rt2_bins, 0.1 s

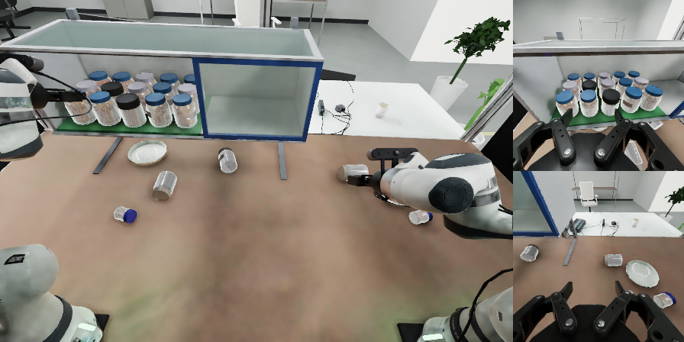R 405 -329 260, 75 -1 -66, 3 -100 4, 88. L 544 607 443, 89 -10 -45, -11 -99 1, 87. Camera -144 34 822, 71 -1 -71, 2 -100 3

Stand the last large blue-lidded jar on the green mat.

0 128 128 128 128 128 128 0 128 128 128 128 128 128 0
